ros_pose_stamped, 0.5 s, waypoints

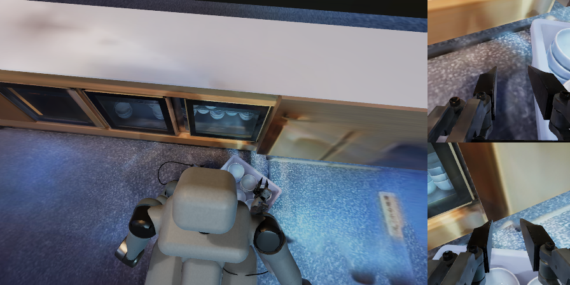R 330 -300 318, 92 -24 -31, -31 -93 -19, 30. L 411 57 211, 70 -50 -51, -50 -85 14, 31. Camera -98 -24 1544, 46 3 -89, 10 -99 2
right_pose: {position: {x: 0.3298, y: -0.2995, z: 0.3178}, orientation: {x: 0.787, y: -0.183, z: 0.589, w: 0.015}}
right_gripper: {position: 0.0299}
left_pose: {position: {x: 0.4105, y: 0.0568, z: 0.2106}, orientation: {x: 0.848, y: -0.194, z: 0.457, w: 0.188}}
left_gripper: {position: 0.0314}

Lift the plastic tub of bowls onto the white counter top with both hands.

right_pose: {position: {x: 0.2343, y: -0.3977, z: 0.1768}, orientation: {x: 0.818, y: -0.300, z: 0.484, w: 0.083}}
right_gripper: {position: 0.0300}
left_pose: {position: {x: 0.4553, y: -0.0526, z: 0.1726}, orientation: {x: 0.841, y: -0.204, z: 0.457, w: 0.207}}
left_gripper: {position: 0.0304}
